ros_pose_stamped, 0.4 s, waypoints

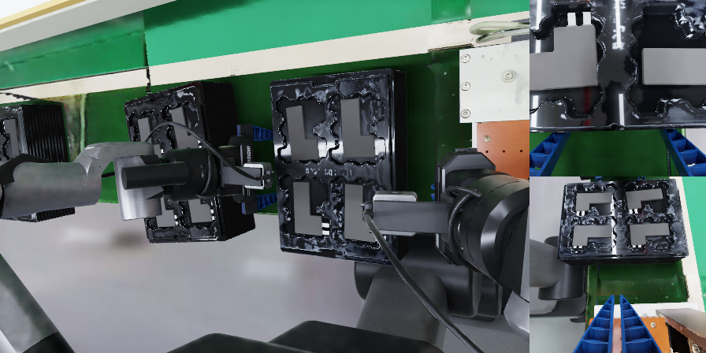R 205 -81 195, 0 51 -86, 100 -1 0, 7. L 223 236 44, -1 -48 -88, -100 0 1, 101. Camera 304 -195 781, -12 53 -84, -6 -85 -53
right_pose: {position: {x: 0.2049, y: -0.0812, z: 0.1950}, orientation: {x: -0.685, y: -0.679, z: -0.189, w: 0.187}}
right_gripper: {position: 0.0069}
left_pose: {position: {x: 0.2229, y: 0.2356, z: 0.0442}, orientation: {x: 0.686, y: -0.684, z: 0.173, w: 0.177}}
left_gripper: {position: 0.1010}

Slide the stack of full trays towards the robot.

right_pose: {position: {x: 0.2049, y: -0.0812, z: 0.1951}, orientation: {x: -0.684, y: -0.679, z: -0.189, w: 0.187}}
right_gripper: {position: 0.0057}
left_pose: {position: {x: 0.2230, y: 0.2151, z: 0.0520}, orientation: {x: 0.680, y: -0.685, z: 0.185, w: 0.188}}
